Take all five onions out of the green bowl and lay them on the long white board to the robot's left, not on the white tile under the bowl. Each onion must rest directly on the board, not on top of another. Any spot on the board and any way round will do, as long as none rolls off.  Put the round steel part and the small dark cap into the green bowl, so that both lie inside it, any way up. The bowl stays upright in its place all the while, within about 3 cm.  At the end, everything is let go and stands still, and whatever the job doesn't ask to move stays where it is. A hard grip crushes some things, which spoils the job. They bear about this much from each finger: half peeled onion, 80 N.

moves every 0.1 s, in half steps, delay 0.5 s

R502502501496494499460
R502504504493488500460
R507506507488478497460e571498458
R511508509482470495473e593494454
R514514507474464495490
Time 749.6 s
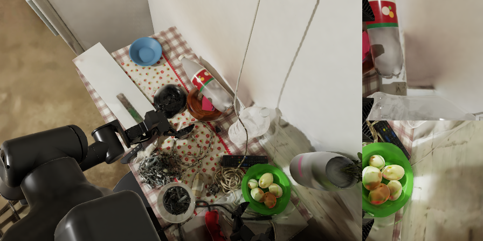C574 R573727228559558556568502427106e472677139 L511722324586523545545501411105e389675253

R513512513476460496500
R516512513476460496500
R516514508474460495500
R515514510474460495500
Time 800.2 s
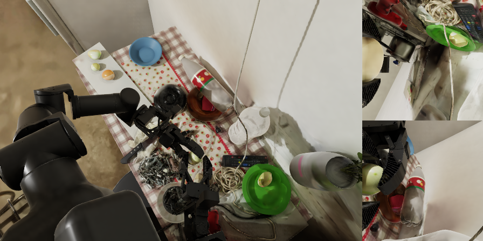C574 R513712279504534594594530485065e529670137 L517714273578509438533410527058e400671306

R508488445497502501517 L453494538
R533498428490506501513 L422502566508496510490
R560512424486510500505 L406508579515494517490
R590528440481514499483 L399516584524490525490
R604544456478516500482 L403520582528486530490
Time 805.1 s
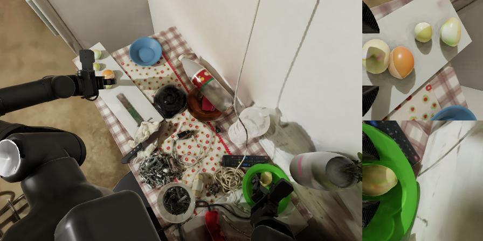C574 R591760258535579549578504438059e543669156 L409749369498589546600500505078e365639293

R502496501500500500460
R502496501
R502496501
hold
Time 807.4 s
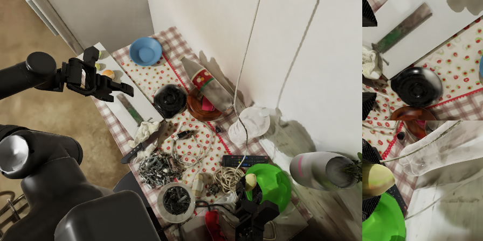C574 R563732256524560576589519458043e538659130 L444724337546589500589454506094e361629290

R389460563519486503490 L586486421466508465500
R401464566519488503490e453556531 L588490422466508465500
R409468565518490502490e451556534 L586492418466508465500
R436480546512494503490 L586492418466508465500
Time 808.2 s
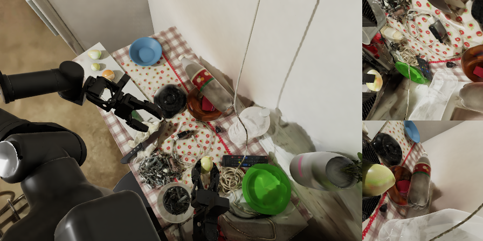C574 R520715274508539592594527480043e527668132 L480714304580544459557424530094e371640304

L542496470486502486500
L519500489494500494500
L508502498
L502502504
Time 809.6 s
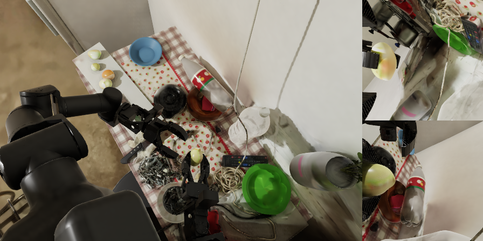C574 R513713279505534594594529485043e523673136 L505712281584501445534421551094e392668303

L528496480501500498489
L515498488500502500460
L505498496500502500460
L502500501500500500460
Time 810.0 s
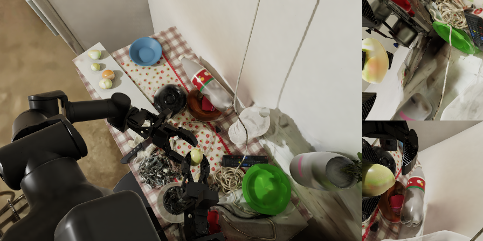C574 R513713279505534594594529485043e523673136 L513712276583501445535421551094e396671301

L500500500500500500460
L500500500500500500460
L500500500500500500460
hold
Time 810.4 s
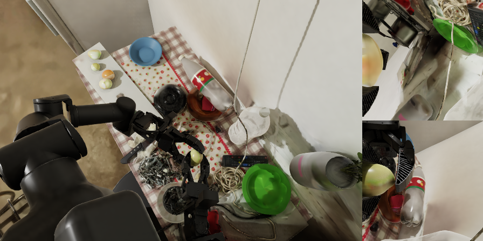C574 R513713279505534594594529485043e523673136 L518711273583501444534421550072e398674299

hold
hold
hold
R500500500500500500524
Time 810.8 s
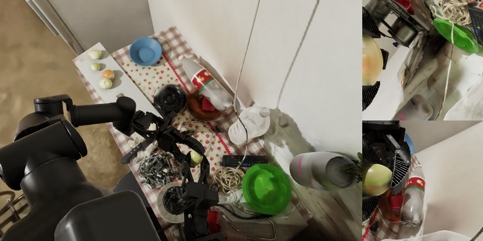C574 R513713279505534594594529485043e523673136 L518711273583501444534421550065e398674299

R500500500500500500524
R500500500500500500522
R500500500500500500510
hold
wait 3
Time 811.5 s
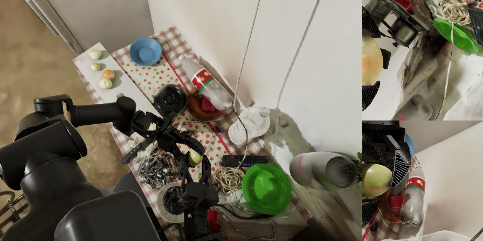C574 R513713279505534594594529485059e523673136 L518711273583501444534421550065e398674299

R500492471497500501517 L472500520
R501484441494502501517 L446502538502498501490
R518498423481504504513 L419514568510494514490
R529514421467506507505 L403516582516494523490
R543524439460508507482 L408518585525492531490
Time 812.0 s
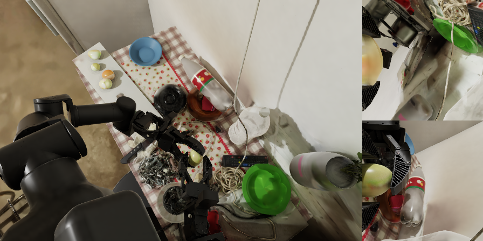C574 R513713279505534594594529485065e523672135 L518711273583501444534421550065e397673300

R547530459458508506481 L421524579529490539490
R553530471458508506485 L426522571529490539490
R555530474458508506494 L426522571529490539490
R557530475459508504500 L428522572529488539490
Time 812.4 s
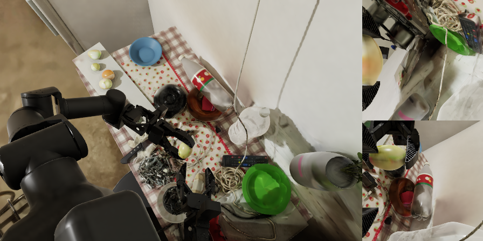C574 R514713268505544590593531480081e526666129 L506712282584507446537421548065e390665303

R558532474458508506500e526526563 L430518573529488539490
R558536474457508507500e526526570 L429518575528488538490e459458463
R559536477458510506500 L432518577529488536490
R554540476456510505500 L431518579531488537490
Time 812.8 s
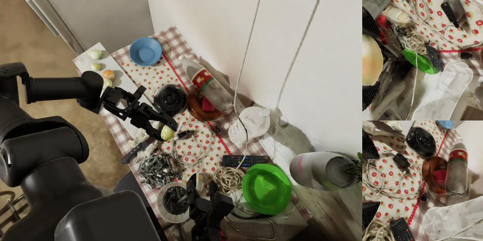C574 R520721257504571570589529465064e533663131 L490717300582539458555424535065e377646309

R544544477457508507500 L433516576531488537490
R532546488460508507500 L435516577531488537490
R523546494462508506500 L436518575531488537490
R507536500475504505500e531486559 L436518575529488536490
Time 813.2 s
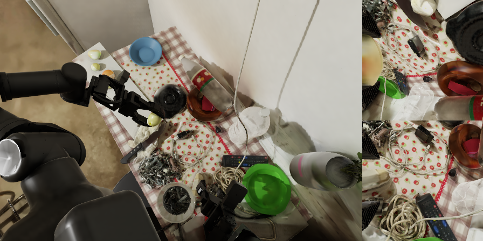C574 R529729250502590544585521452064e538667143 L476723315569568475572436526065e368634304

R509524501484502502500e532478538 L434518574528488538490
R510510499491500499500 L433518576529488539490
R509504501 L435518572529490536490e512508518
R504500501 L435520569528490538490e516512523
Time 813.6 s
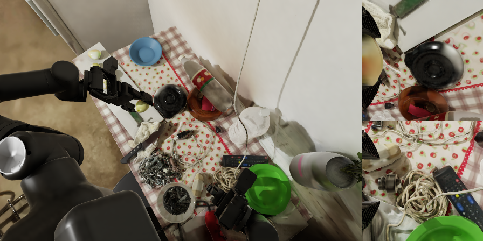C574 R536739245498599515581510443064e544669158 L462727331548588498586453520065e365631299

R506498499e523476498 L437520573528488538490
R504498501e527470499 L441534571527490535490
R511496498 L436548571526490534490
L452572550514494522490
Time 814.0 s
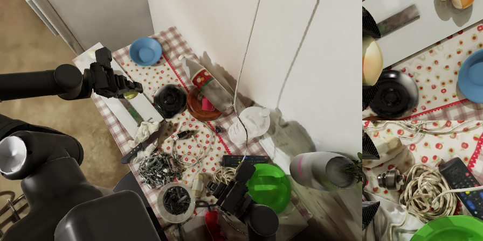C574 R536743245496600505580506441064e548667165 L447731348522595522594474520065e366630301

L471590533506498509490
Re519478501 L481588518
Re523474501 L487578513e520556492
R504500498 L497560508e512556482
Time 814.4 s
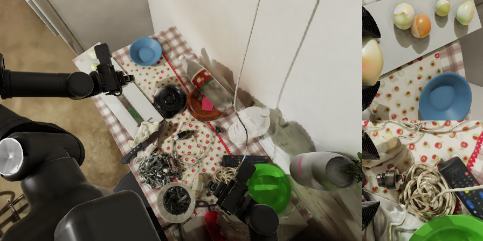C574 R537743245497600504581505441064e551664166 L434737363495591542597494525065e371633308

L499550502
L502536504
L501528503
Re515482503 L501514503
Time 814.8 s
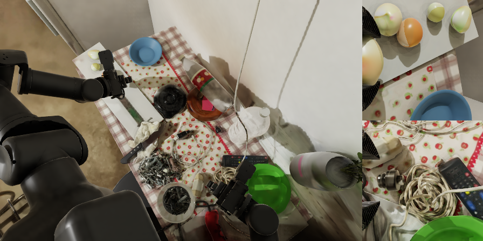C574 R536743245496600504580506441064e552663166 L428753369488588546596500526065e379639315

Re513484502 L502504501
hold
hold
hold
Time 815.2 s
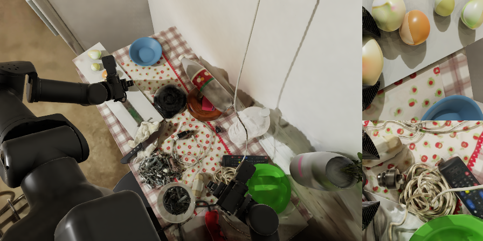C574 R536743245497600504580505441064e553661166 L427762370488588546596500526065e381647312

hold
hold
hold
hold
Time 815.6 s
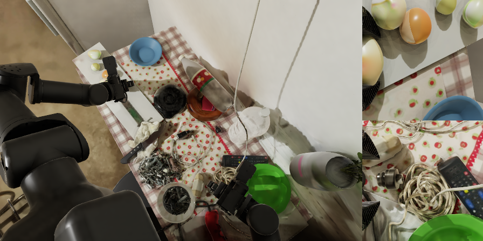C574 R537743245497600505580505441064e554659166 L428763370488588546596500527065e381649312

hold
hold
R499518504497506501500 L499500502500500500522
R499536509493510503500 L500500500500500500522
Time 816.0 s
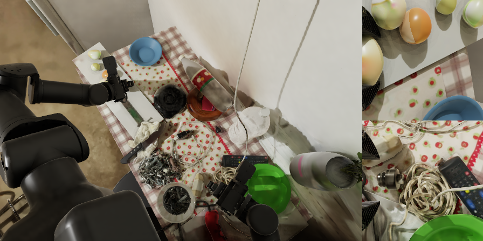C574 R537743245497600504580505441064e554659166 L428763370488588546596500527065e381649312

R493554510491510503500 L498500499500500500520
R493560507492508502500 L498500499500500500510
R493554503494506501500 L500480500
R496548499 L500460500
R496542499 L501430503
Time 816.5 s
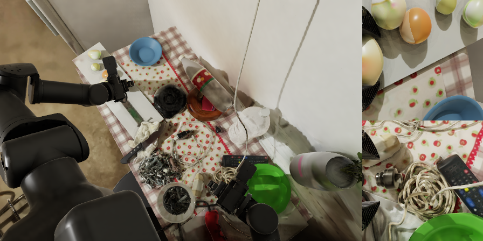C574 R537745246497600503579505439064e554660167 L428763370488588546596500527072e381649312

R494540498 L498414499
R494538498 L500426500
R495536497 L498448496
R495522497497500501460 L495476497
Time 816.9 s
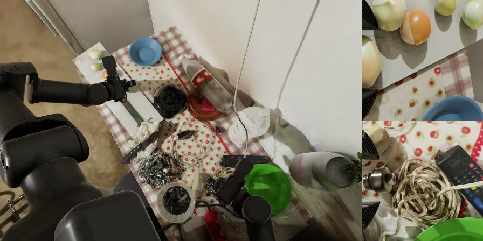C574 R536755247496600500575503434064e552663173 L428761370488588546596499527087e381646313

R495510497497500501460 L498492499
R496502499500498500460
R497502498500498500460
R497502498500500500460
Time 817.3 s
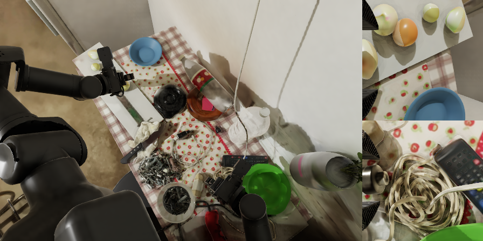C574 R536762247496600500575503434064e550665175 L428747370488588546596499527087e378635316

R497502498500500500460
hold
hold
hold
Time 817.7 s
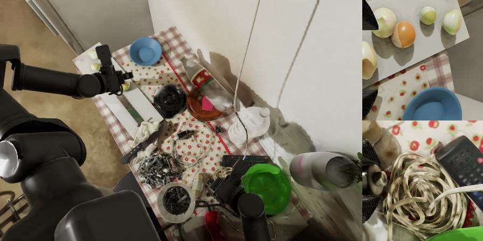C574 R536764247496600499575503434047e549666176 L428745371488588546596499526087e377633316

hold
R499480497 L519494489497500498460
R501460498 L536486478495498497460
R513426502501496498490 L573472462493498493460
R524402499502494497490 L599462448491496489478
R562420483503478488490 L620458438489498488490
R592448463502462479490 L627458435487498487500
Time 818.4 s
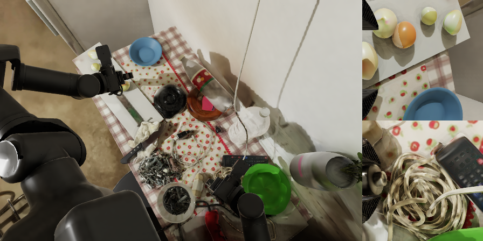C574 R536764247496600499575502434047e550665175 L428745370488588545596500527084e377633316

R610470450498458477490 L630462435488496485500e542558509
R610478450500456478490 L632466434488496485500e546586492
R611482452498456477490 L636476429488496485500
R610482453498458477490 L638480433488496485500
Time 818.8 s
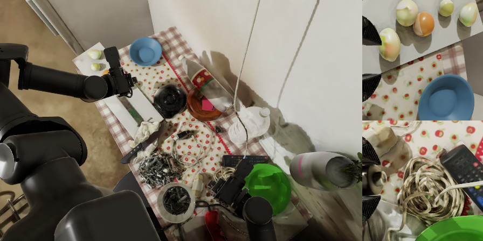C574 R538750245496600498579501438047e553661171 L442739360490592539595497530043e380635318

R609486488500458478490 L637490430488496485500
R612490516500458478490 L635494434490496486500
R598496551499464483490 L633498430489496488500e621518542
R587502565500470486490 L631496433491498489500e627502544
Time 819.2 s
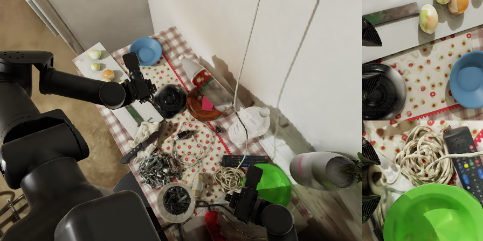C574 R558746234512599499593489465047e559653167 L465733346496595530594493534041e389647319

R570516561501478488490 L630496435491498489500
R562528544499482490490 L629496432491496489500
R540540527499490494490 L627504435489496491500e616520484
R529542514499494494490 L625508439489496491500
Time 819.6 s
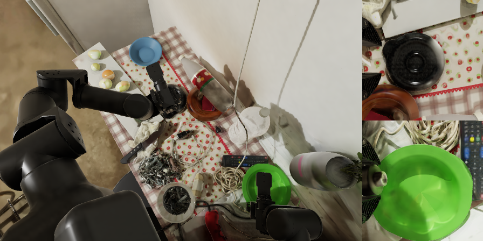C574 R579745232525597503597475494047e562647166 L491732331504598521591488539040e406664317

R519540508 L606536467491494489500
R509538504 L587562488489494491500
R508534503 L547562509493494496500e533504486
R507532504 L526544512497496498500e518496498
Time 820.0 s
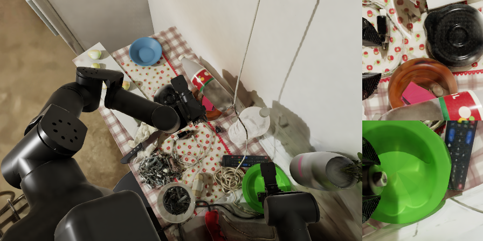C574 R592750243531595508595469509047e564644176 L517732317510599513589485543040e430667319

R505518503 L512520515
R503504502 L504506508
hold
hold
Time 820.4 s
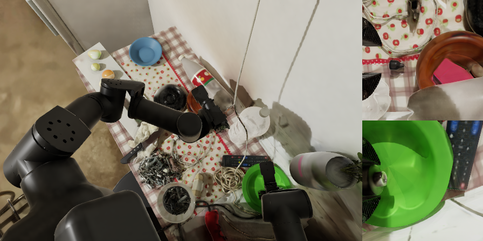C574 R595758244532594508594467511047e563646180 L537740310517598505587482547040e445671313

hold
hold
hold
hold
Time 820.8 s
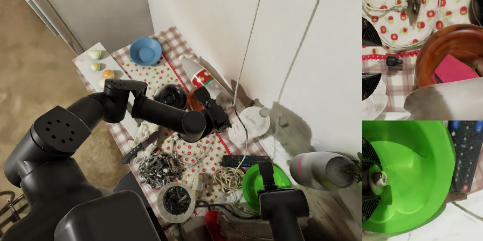C574 R596761244532594508594467511047e562648182 L539744311518598505586482548040e448671313

hold
R502500501500500500518 L502520504503502499500
R502500501500500500518 L504536505504504501500
R500500500500500500516 L503552502503504502500
R499500502500500500508 L506558502502504501500
R496482499 L504554501
R491464499 L503546499502502501500
R491436496 L506540499
R489418495 L504540498
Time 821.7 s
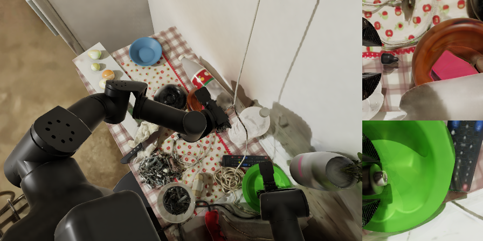C574 R596761244532594508594467511059e562648182 L540748313518598507587480546040e448672312

R495410475501492498500 L504536498
R499410454503484499500 L504534498
R510428413500474500500 L501520498
R518442394500466500500 L499508497
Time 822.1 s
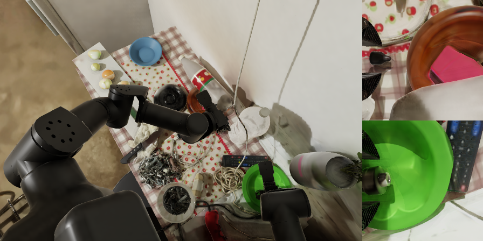C574 R594757244532594507594467511064e563645179 L542758314519598508588480544040e451673309

R516456388498468499500e483438366
R514462396498472499500e468452375
R504476426499480502500 L499502497499500502460
R504484447499488502500 L499502497499500502460
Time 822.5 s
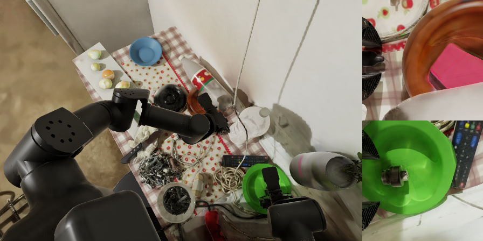C574 R593740237531594511593467518064e566636167 L543765314518598508588480544040e453674306

R500490478500494500500 L499500497500500500469
R499496490 L499500497500500500477
L499500497500500500477
L500500500500500500477
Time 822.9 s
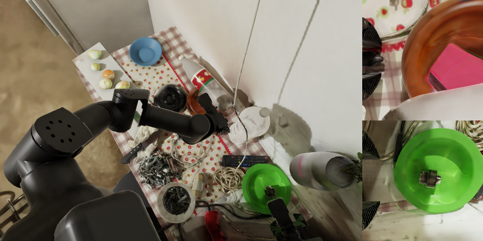C574 R597731218529594517586467538064e564624144 L543765314518598508588480544036e453674306

hold
L495480497
L489462495
L485434490502504497490
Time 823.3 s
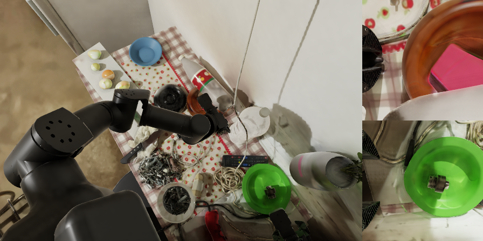C574 R597730213528594518585467542064e561621138 L543765314518598508588480544023e453674306

L482418483505508496490
L492436468510524492490
L500462460517538489490
L500478457518542491490
L501484455518542491490
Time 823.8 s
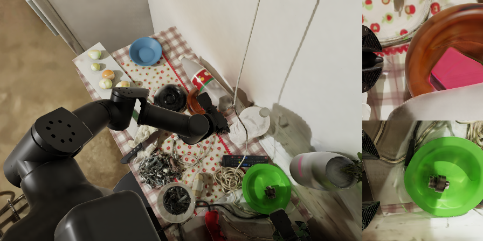C574 R597730213528594518585467542064e561621138 L541760313518598508588481544023e451674308

L504484457521544490490
L503486459521544490490
L503486459519542489490e480496508
L503484459519542489490e480496508
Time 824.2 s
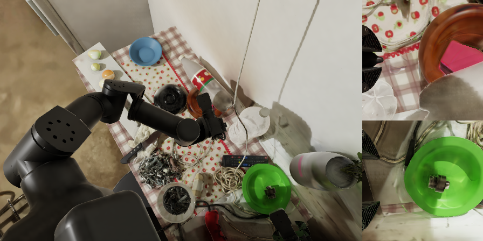C574 R597730213528594518585467542064e561621138 L540749307525596513593473525023e444672313

L503486456518542491490
L502488458520542492490
L504484462521542490490
L503484459519542489490
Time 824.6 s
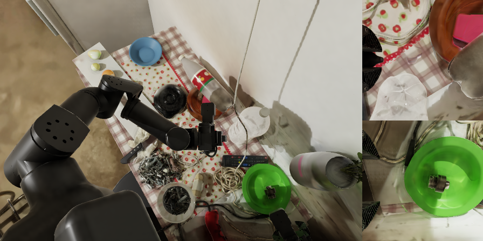C574 R597730213528594518585467542064e561621138 L541746299537591517593464491023e441670316

L505484460519542489490
L505484460519542489490
L505484460521542490490
L503484459521542490490
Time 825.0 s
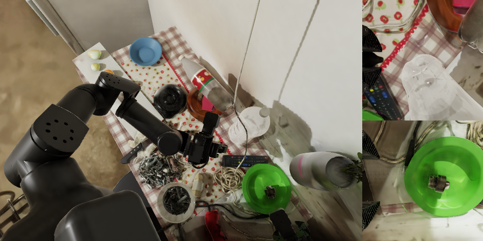C574 R597730213528594518585467542064e561621138 L542743290548586517583462459023e438668318

L518488447519544489490e512498501
L529490438519542489490e525506491
L553494420518540491490
L569498407518540491490
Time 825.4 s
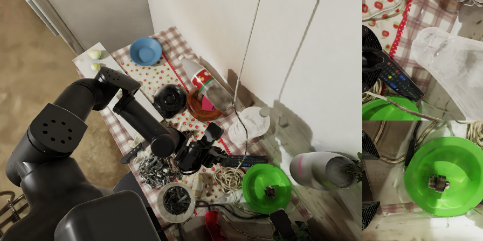C574 R597730213528594518585467542064e561621138 L543740282560579513563464431023e438666321

L581502403518538491490
L581508407518534491490
L576522428513526492490e566518441
L568536449508518496490e550520439
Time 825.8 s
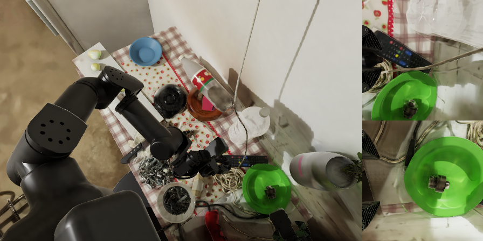C574 R597730213528594518585467542064e561621138 L547738270568573504536472411023e443665320

L552548477506508499490
L542544484
L532546495
L528542494
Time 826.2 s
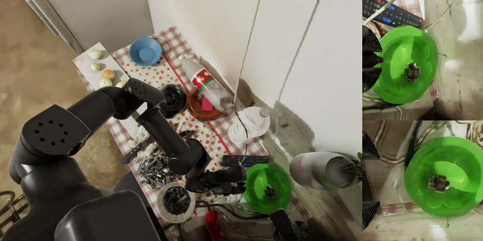C574 R597730213528594518585467542064e561621138 L563739250573569494509482402023e459667311

L527540499
L524540499
L523538498
L520534499
